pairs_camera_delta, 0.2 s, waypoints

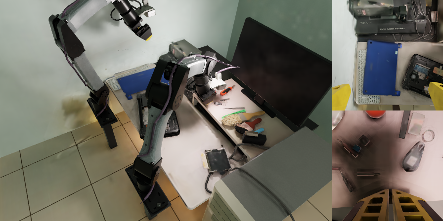R 182 -42 995, 29 58 77, 44 63 -64, 3. L -105 -346 984, 42 41 81, 54 61 -59, 94. Camera 787, -1 -68 -73

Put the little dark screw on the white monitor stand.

R: position x=+3 y=-6 z=+4 rotation rx=+1.9 ry=+0.4 rz=-0.5 grip=-2 | L: position x=+0 y=+0 z=+0 grip=+1
